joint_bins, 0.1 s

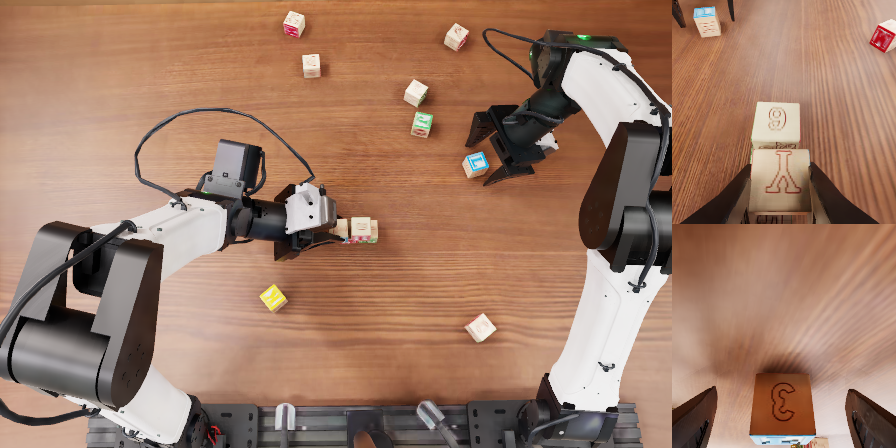R joints -4 136 105 -70 -23 66, 413 -211 20, -14 41 -90, -95 -30 1, 73. L joints -14 105 46 -9 56 62, 287 36 55, 1 -87 -50, -100 -2 2, 30. Camera 64 30 787, 30 1 -95, -1 -100 -1

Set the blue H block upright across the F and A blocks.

128 128 128 128 128 128 198 128 128 128 128 128 128 0
